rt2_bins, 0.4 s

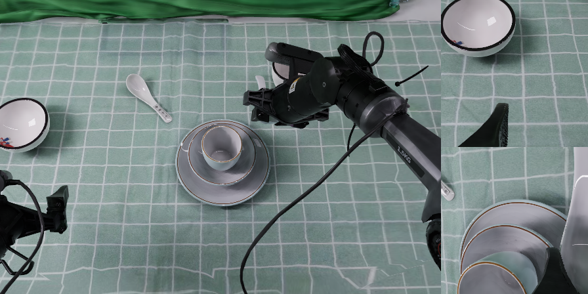R 400 -72 108, 25 33 -91, 0 -94 -34, 38. L 230 296 152, 75 0 -66, 0 -100 0, 98. Camera 22 1 761, 43 1 -90, 3 -100 0

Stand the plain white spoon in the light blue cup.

0 114 144 150 153 165 91 255 128 128 128 128 128 128 0
